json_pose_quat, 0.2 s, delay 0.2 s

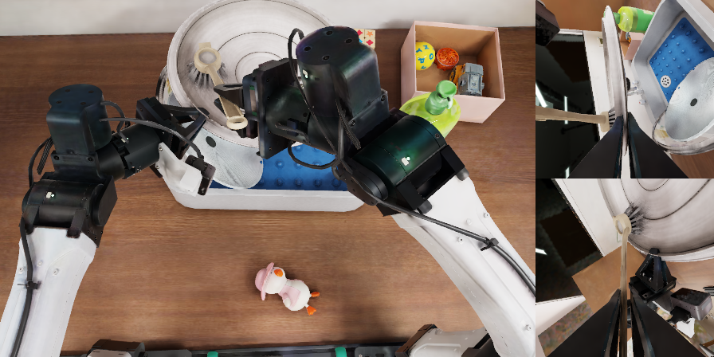R 325 59 419, 50 76 -41, -63 -1 -78, 14. L 351 103 321, 61 -70 -37, -24 29 -93, 6. Camera 31 16 894, 36 -2 -93, -3 -100 1
{"right": {"position": [0.325, 0.059, 0.419], "rotation": [0.543, -0.710, 0.447, -0.008], "gripper": 0.014}, "left": {"position": [0.351, 0.103, 0.321], "rotation": [0.198, -0.285, 0.777, -0.525], "gripper": 0.006}}

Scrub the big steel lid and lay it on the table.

{"right": {"position": [0.284, 0.033, 0.393], "rotation": [0.546, -0.711, 0.444, 0.011], "gripper": 0.000}, "left": {"position": [0.351, 0.103, 0.319], "rotation": [0.196, -0.290, 0.776, -0.524], "gripper": 0.000}}
